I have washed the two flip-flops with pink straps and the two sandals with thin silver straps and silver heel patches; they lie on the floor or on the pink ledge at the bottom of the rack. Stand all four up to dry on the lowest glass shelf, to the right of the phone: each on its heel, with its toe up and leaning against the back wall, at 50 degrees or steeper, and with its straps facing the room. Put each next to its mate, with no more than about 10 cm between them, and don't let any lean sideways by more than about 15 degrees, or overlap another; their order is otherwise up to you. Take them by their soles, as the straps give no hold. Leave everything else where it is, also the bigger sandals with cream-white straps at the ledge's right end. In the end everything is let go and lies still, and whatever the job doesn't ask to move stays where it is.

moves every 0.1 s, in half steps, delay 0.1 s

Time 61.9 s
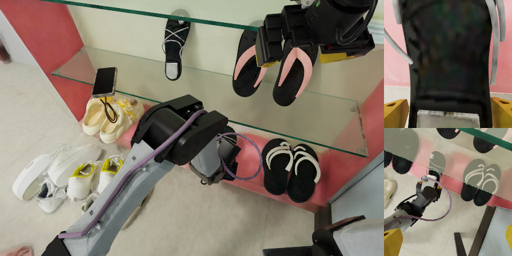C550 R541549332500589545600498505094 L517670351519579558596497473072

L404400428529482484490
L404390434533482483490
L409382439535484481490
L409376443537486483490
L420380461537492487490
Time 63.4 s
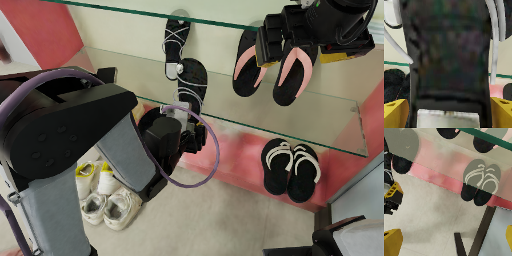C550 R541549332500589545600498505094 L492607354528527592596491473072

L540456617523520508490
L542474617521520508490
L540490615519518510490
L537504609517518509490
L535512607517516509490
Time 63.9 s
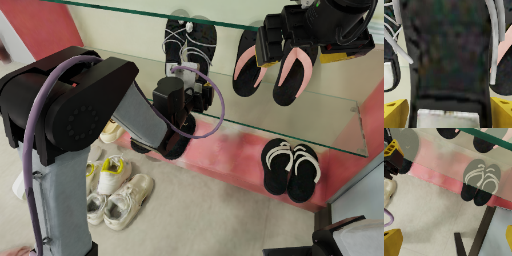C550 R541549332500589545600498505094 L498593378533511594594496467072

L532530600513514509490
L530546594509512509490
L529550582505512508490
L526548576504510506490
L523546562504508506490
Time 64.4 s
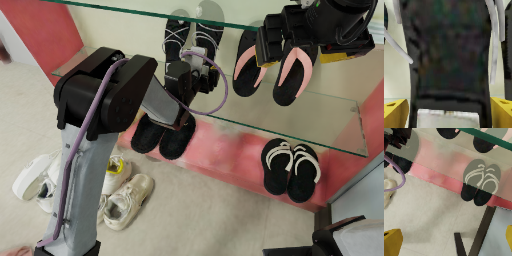C550 R541549332500589545600498505094 L504593401538500593593500462072

L521546554506508503490
L513550535506506503490
L508554521506506503490
L501552510506506503490
L501540506508506501490
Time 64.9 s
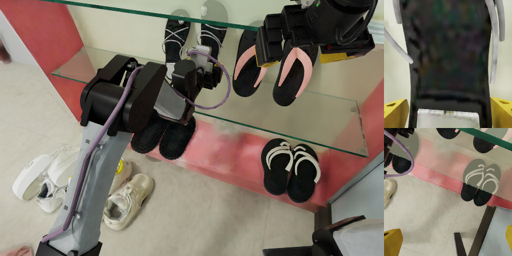C550 R541549332500589545600498505094 L508597409539497592592501461072

L496556502497504506490
L494576501485500509490
L494570501485500509490
L494568501487500509490
L494556501491502507490
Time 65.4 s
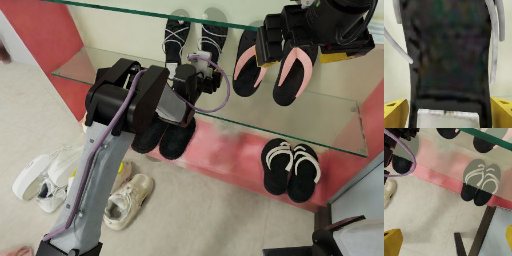C550 R541549332500589545600498505094 L508602409539501592592501461072

L494550501493502507490
L494546501494502504490
L494544501496502504490
L494542501496502504490
L494542501496502504490
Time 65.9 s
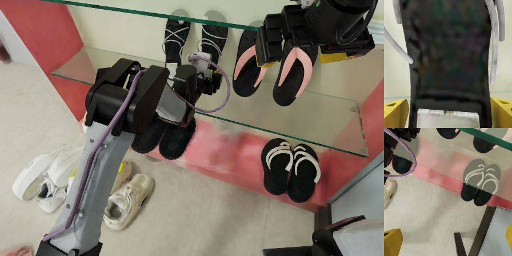C550 R541549332500589545600498505094 L508603409539503592592501461071

L494542501496502504490
L494542501496502504490
L494542501
L494538501
L496522500
L498516500
L498516500
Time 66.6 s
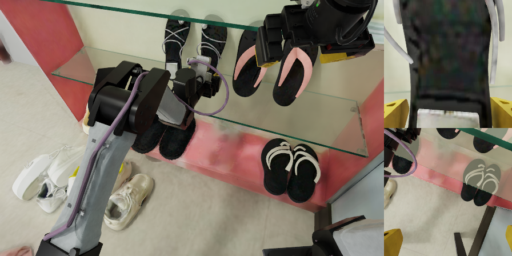C550 R541549332500589545600498505094 L507606409539503592592502461071

L498516500
L498516500
L498516500
L498516500
L498516500
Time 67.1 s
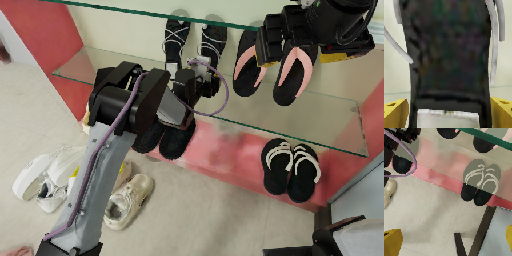C550 R541549332500589545600498505094 L507606409540503592592502460071

L498516500
L498516500
L498516498
L504478498508502497490
L510440495519506492490
L510442495519506492524
L510442495517506493524
L510444495517504493521
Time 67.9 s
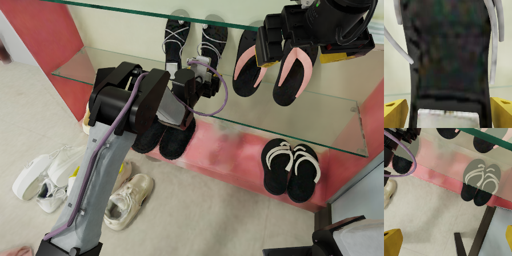C550 R541549332500589545600498505094 L507605410541501591591503459083

L510452495514504495500
L510456495512504495500
L510460495512504495500
L499422470519504492500
L487386443529504488500
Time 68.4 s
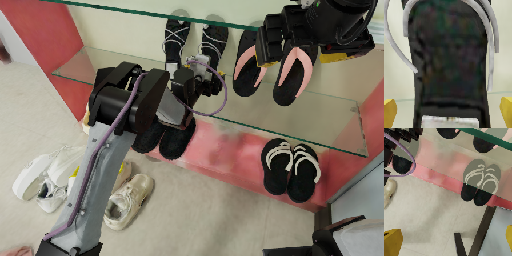C550 R541549332500589545600498505094 L507603409541498591591503459094

L470382410525504490500
L461364391525504490500
L458356385523502490500
L458368381521502490500
L465392391517504493500
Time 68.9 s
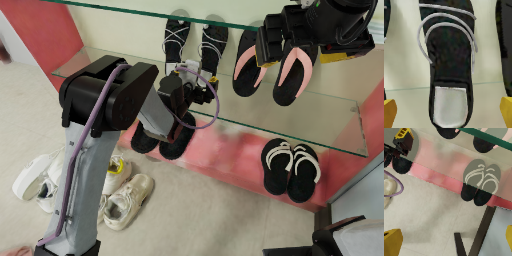C550 R541549332500589545600498505094 L500597392541497591591503459094

L468414400514504495500
L475430420512502495500
L478436434510502495500
L489472461500500498500
L494508480490498503500
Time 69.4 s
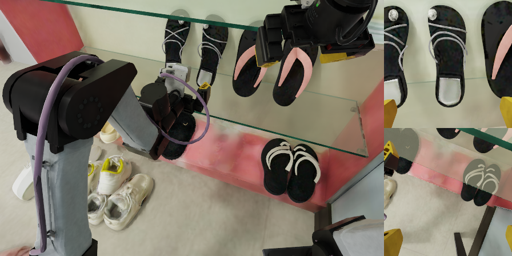C550 R541549332500589545600498505094 L493591377541497591591503459094

L499510490492498503500
L499504490494498501500
L501494490
L501490490
L501490490
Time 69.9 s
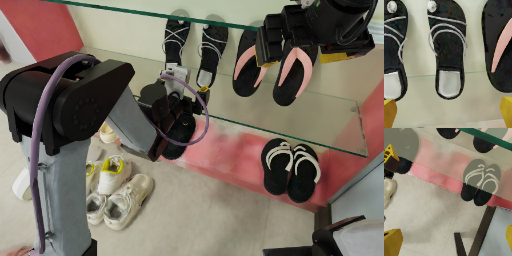C550 R541549332500589545600498505094 L493593376541501591591503459094

L501488490
L501488490
L501488490
L501488490
L501488490
L501488490
L501488490
L501486492
L502480496
L502478498
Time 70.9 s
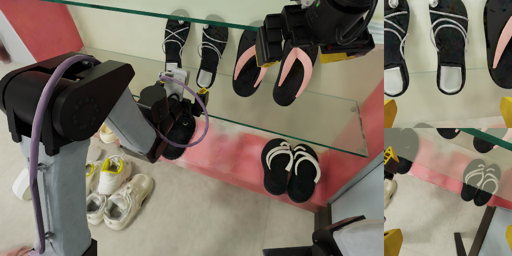C550 R541549332500589545600498505094 L492594376540503592592503460094

L502480498
L502482498
L502484498
L502484498
L502484498
L502484498
L502484498
L502484498
L502490498
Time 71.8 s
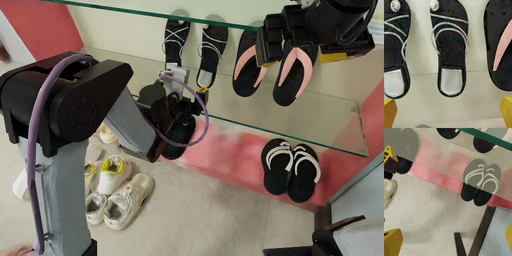C550 R541549332500589545600498505094 L492592376539502592592503461094

L504496500
hold
hold
hold
hold
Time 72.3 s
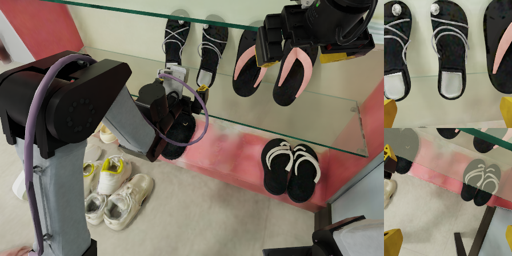C550 R541549332500589545600498505094 L492591376539501592592503461094

done
